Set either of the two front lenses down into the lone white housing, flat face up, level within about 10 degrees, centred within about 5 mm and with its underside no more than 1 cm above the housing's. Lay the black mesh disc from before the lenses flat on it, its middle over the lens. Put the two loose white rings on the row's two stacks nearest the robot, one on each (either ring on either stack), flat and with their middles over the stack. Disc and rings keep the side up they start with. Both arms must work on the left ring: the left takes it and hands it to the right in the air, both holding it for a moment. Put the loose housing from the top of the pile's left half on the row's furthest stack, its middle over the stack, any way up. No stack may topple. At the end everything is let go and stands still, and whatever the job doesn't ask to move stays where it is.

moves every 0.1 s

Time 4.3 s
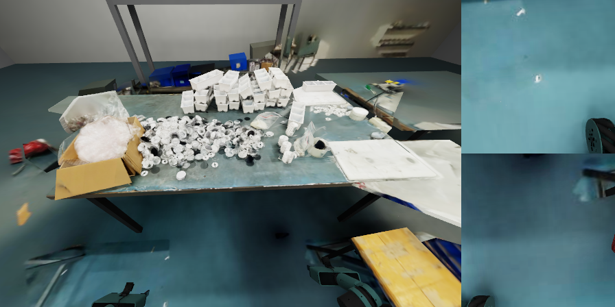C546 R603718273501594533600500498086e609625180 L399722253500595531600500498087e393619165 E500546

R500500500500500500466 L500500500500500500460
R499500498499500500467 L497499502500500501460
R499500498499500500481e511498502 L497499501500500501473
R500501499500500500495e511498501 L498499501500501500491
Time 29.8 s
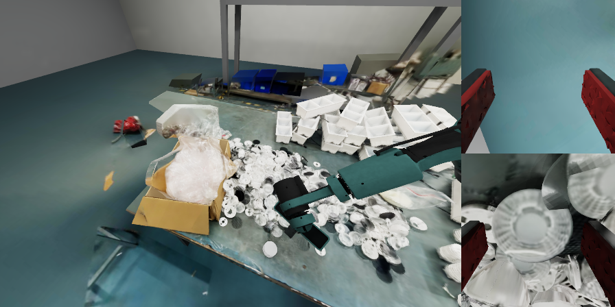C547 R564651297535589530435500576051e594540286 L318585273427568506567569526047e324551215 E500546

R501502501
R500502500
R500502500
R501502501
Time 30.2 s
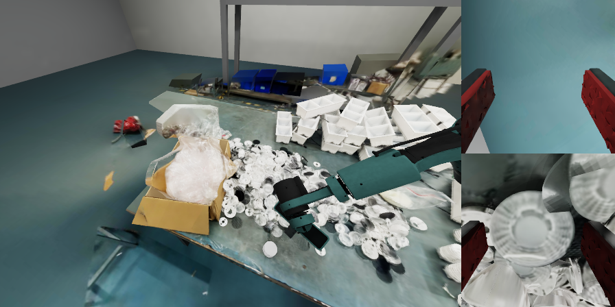C547 R564652297535589530435500576051e594541286 L318585273427568506567569526047e324551215 E500546

R501502501
R501502501
R501502500
hold
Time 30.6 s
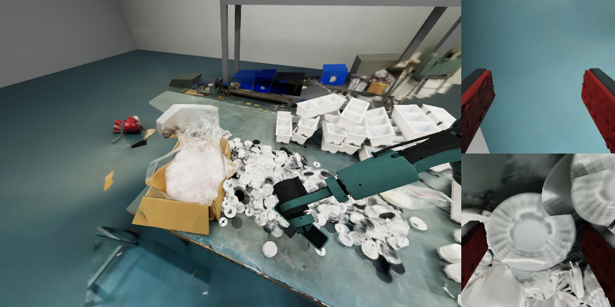C547 R565652297535589530435500576051e594541286 L318585273427568506567569526047e324551215 E500546

hold
hold
hold
R500500500500500500485
R500500501500500500485
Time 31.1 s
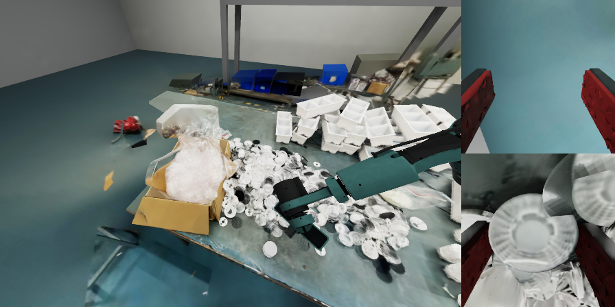C547 R565652297535589530435500576043e594541286 L318585273427568506567569526047e324551215 E500546

R500500500500500500493
R500500500500499500493
R500500500500500500493
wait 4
R498485498498500502490e508488499
R494451491495501505490e523463494
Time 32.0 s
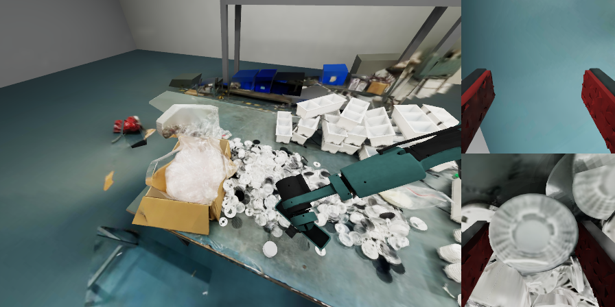C547 R564647296533590528435501576043e596538285 L318585273427568506567569526047e324551215 E500546

R490426484494501507504e531448487
R492438486496500506500e526458487
R497472495499500503490e512480493
R499495500
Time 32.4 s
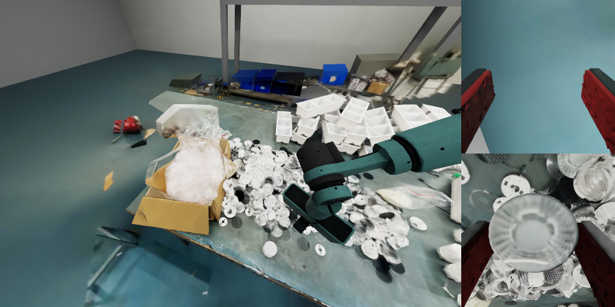C547 R561628292527593523435500576043e605524282 L318585273427568506567569526047e324551215 E500546

R500500500500500500504
hold
R500499500500500500490
R507500502500502500490e504498499
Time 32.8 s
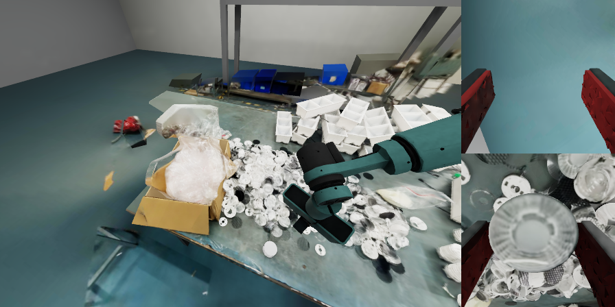C547 R562628292527593523435500576043e606523281 L318585273427568506567569526047e324551215 E500546

R527502508498509498504e515495496
R551502515496518497500e528491492
R572502517495526498490e541487486
R588500518496532499490e550485480
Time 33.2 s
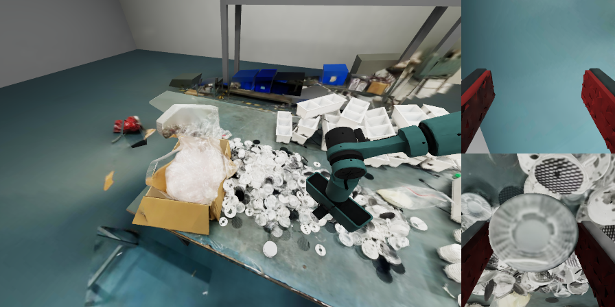C547 R587629297535593507461507592043e619520277 L318585273427568506567569526047e324551215 E500546

R597498515497538502504e557485472
R602497510499542505500e561487465
R604496505502544508490e561490457
R603497500505543510490e559494451
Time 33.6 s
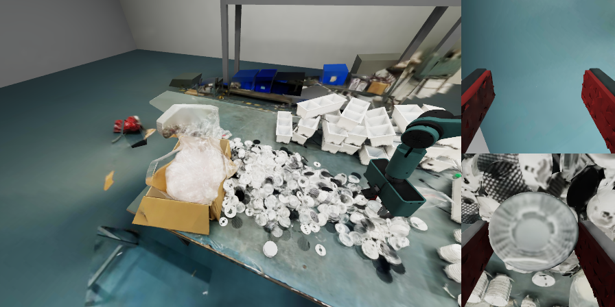C547 R630628301524596487521508597043e644515261 L318585273427568506567569526047e324551215 E500546

R600498495508541511504e554499448
R594500490510538510500e547503448
R585502486510534508490e538506451
R571503484509527506490e529508458
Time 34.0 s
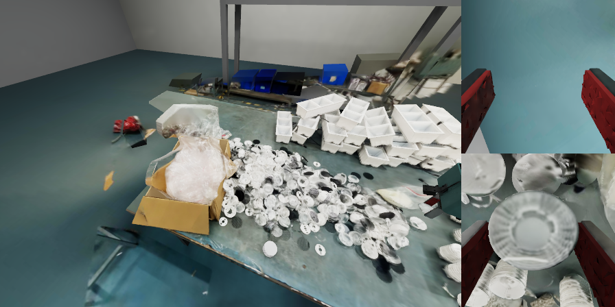C547 R669629297504600494568502573043e663516241 L318585273427568506567569526047e324551215 E500546

R553503485508520504504e521507467
R530502490505512503500e512504480
R511501496501504501490e504502493
hold
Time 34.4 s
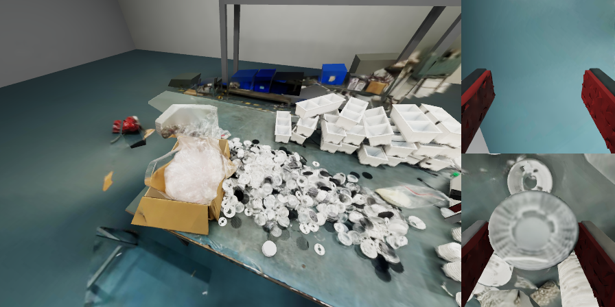C546 R678619302500600500578500563043e666507241 L316575280427568506567569526047e321540222 E500546

R499500501501500500504
hold
R500500500500500500490
hold
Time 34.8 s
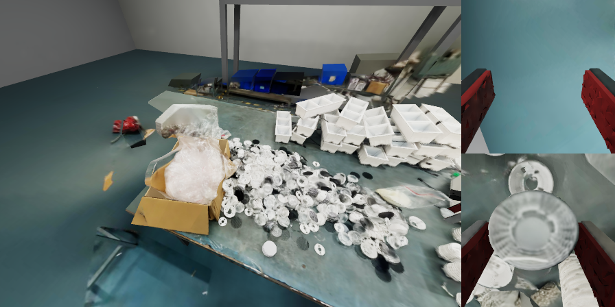C547 R680629294500600500578500562043e668518233 L318585273427568506567569526047e324551215 E500546

R499500500500500500504
R498512503e499505507
R494539506500500500490e497516522
R492559504e496525530
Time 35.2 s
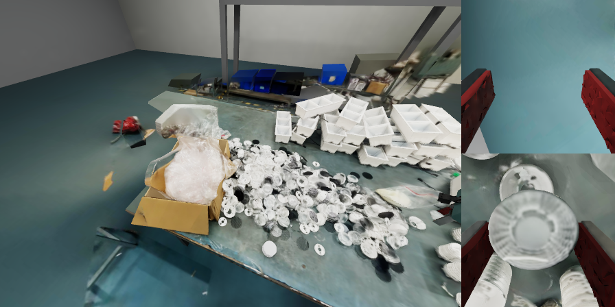C547 R679640295500600500578500562043e668521238 L318585273427568506567569526047e324551215 E500546

R494551498499500500504e497523524
R497523497e499511510
R499505499500500500490
hold
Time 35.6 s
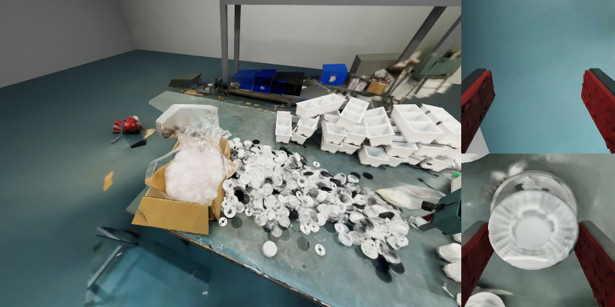C547 R678650295500600499578500562043e667526243 L318585273427568506567569526047e324551215 E500546

R500500501500500500504
hold
R499500500500500500490
hold
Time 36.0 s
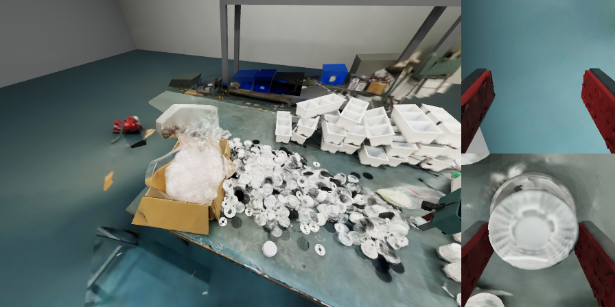C547 R678650295500600500578500562043e667526243 L318585273427568506567569526047e324551215 E500546

R500500501500500500504
R499501502
R498502501499500500490
R498501502
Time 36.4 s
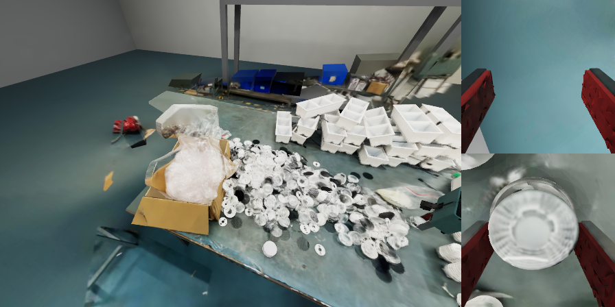C547 R677650295500600499578501562043e667527244 L318585273427568506567569526047e324551215 E500546

R499501502500500500504
R499501502
R499501501500500500490
hold
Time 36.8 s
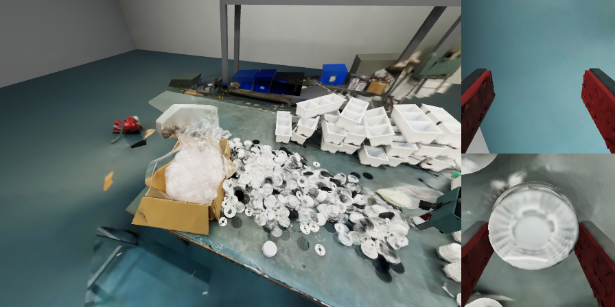C547 R677651295500600499578501562043e667527244 L318585273427568506567569526047e324551215 E500546

R500500501500500500504
hold
R499500500500500500490
R499500500500500500514
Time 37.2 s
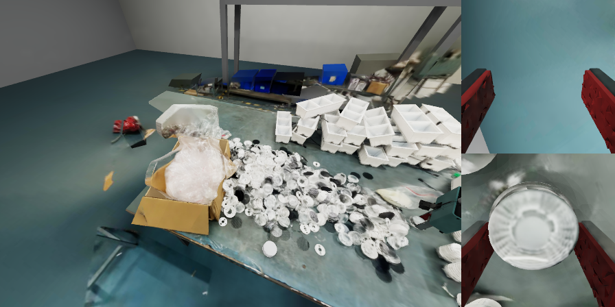C547 R677651296500600499578501562046e667527244 L318585273427568506567569526047e324551215 E500546

R500499501500500500511
hold
hold
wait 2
R498494500e501496497
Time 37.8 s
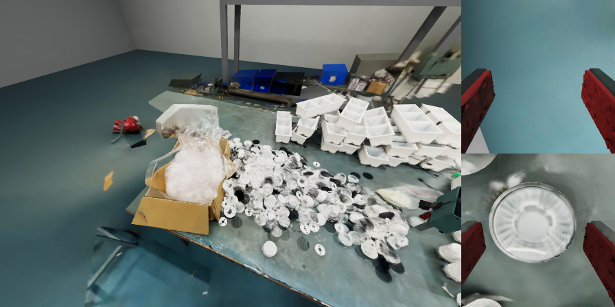C547 R677650296500600499579501562053e667526244 L318585273427568506567569526047e324551215 E500546

R492478500e500486490
R489461499e500477483
R489455497e500474478
R491457497e500477478
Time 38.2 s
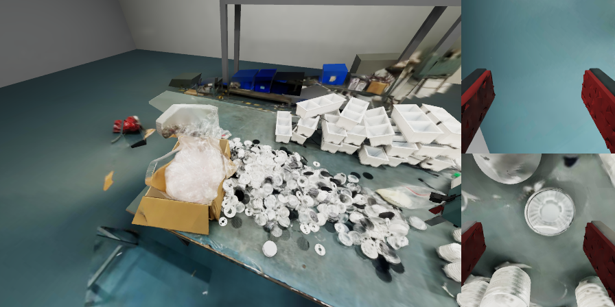C547 R673634295500600499579501562053e667518238 L318585273427568506567569526047e324551215 E500546

R495471497e500485485
R499488500e500494494
R500498501
hold
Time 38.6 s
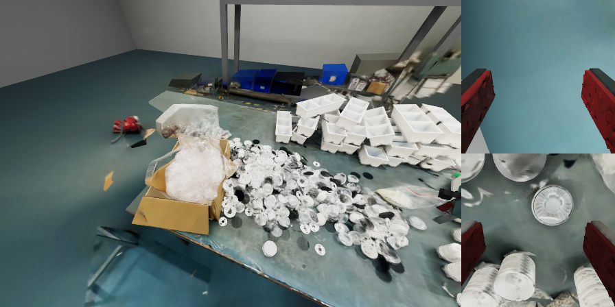C547 R672629294500600500579500562053e666515235 L318585273427568506567569526047e324551215 E500546

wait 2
R493500501499498500500e498499503
R473501504497493499500e493498513
R448504507495486498500e486497525
R427506507493478497500e478499536
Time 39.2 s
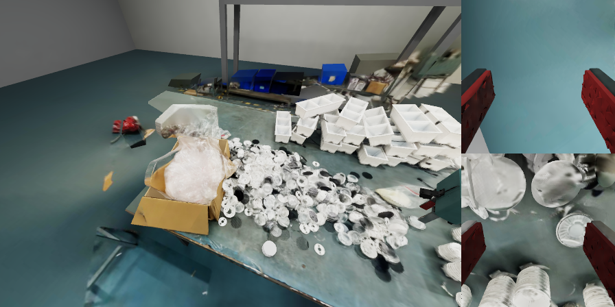C546 R654620304503600494568502573053e659504250 L316575280427568506567569526047e321540222 E500546

R409509503493473496500e472502544
R397511497494470497500e467506547
R393511489496467498500e463512548
R389509483500466501500e462517545
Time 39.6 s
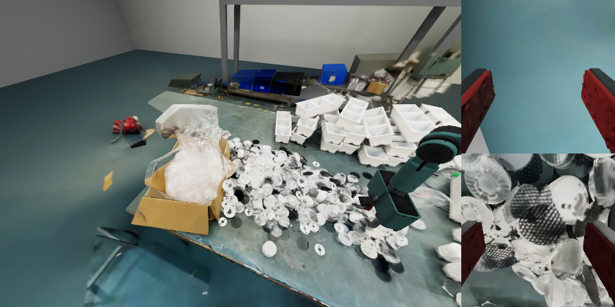C547 R612634293511599491529506595053e648518261 L318585273427568506567569526047e324551215 E500546

R390507476502467504500e462522541
R399502472503471507500e464523535
R414498474503477509500e469522527
R436497476503483508500e476518519
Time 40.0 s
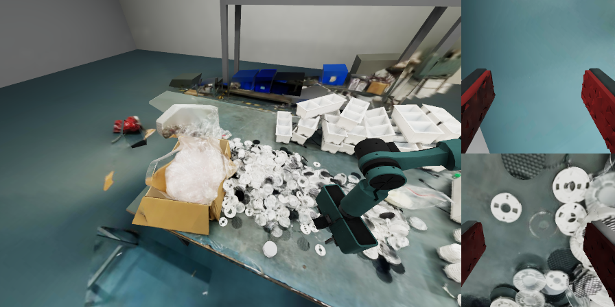C547 R572635283503600499490501600053e634527275 L318585273427568506567569526047e324551215 E500546

R463497485502490505500e485511511
R487499495500496501500e494504504
R498500499
hold
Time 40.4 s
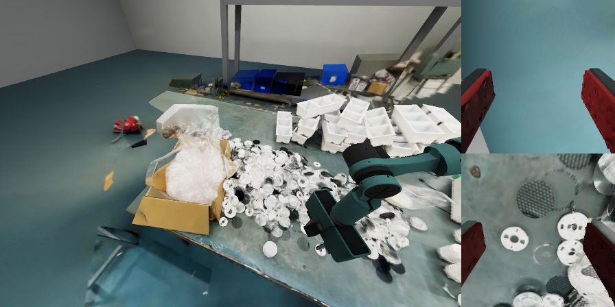C547 R566634280501600500484500599053e630530278 L318585273427568506567569526047e324551215 E500546

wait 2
R500519501e496511505
R499556500e487532513
R500562497e485536513
R501531496e493519506
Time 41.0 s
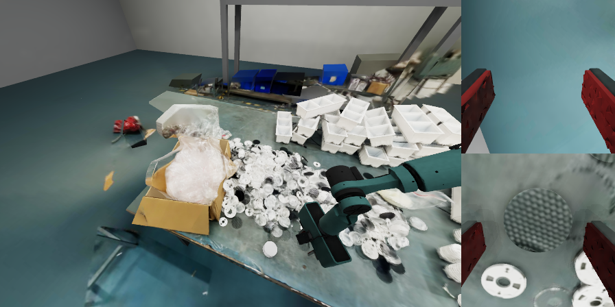C547 R566653279501600499484501599053e626540281 L318585273427568506567569526047e324551215 E500546

R500505499
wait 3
R500501500
R500502500
R500503500
R499503501
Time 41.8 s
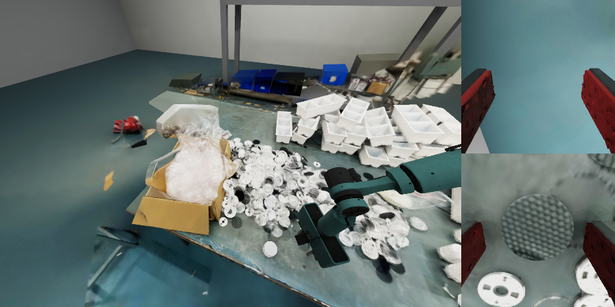C547 R565654279501600500484501599053e626541282 L318585273427568506567569526047e324551215 E500546

R499502501
R500502500
R500503500
R500503500
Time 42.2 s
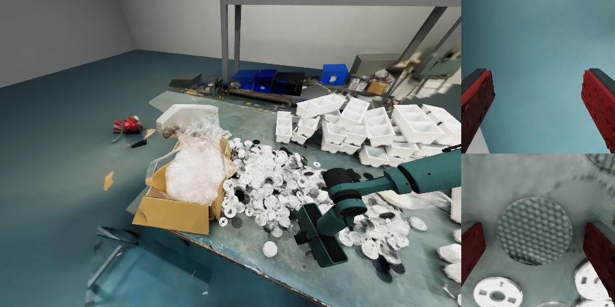C547 R565655280501600500484501599053e625541282 L318585273427568506567569526047e324551215 E500546

R500502500
R500502501
R500503501
R500503500
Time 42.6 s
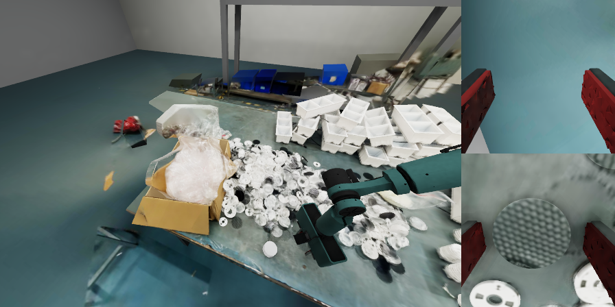C547 R565655280500600500484500599053e625542282 L318585273427568506567569526047e324551215 E500546

hold
hold
hold
hold
R500501500500500500495
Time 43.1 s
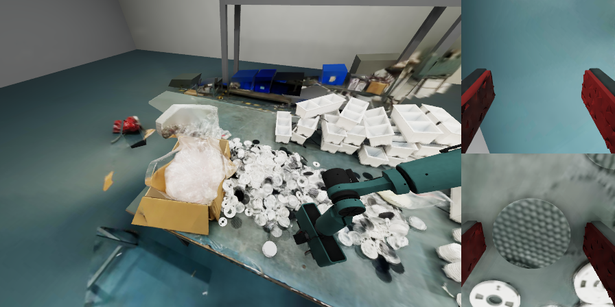C547 R565655280500600500484500599053e625542282 L318585273427568506567569526047e324551215 E500546

R500501500500500500495
R500501499500500500491
R500501500500500500495
R502501499500500500491
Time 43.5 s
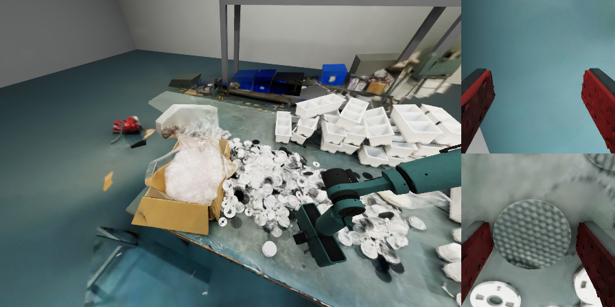C547 R565655280500600500484500599044e625542282 L318585273427568506567569526047e324551215 E500546

R501500500500500500491
R500501500500500500491
R500500500500500500493
R501500500500500500495
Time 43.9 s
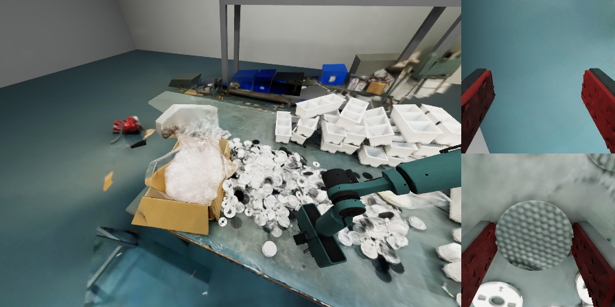C547 R565655280500600500484500599039e625542282 L318585273427568506567569526047e324551215 E500546

R500501500500500500495
R500501500500500500506
hold
hold
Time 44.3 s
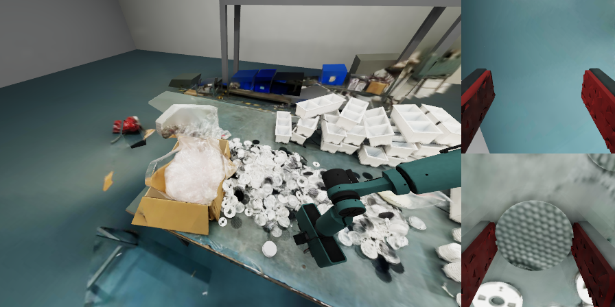C547 R565655280500600500484500599040e626541281 L318585273427568506567569526047e324551215 E500546

hold
R502483500e505488497
R505446498e516464487
R507421492e524449478
R506436491e519459480
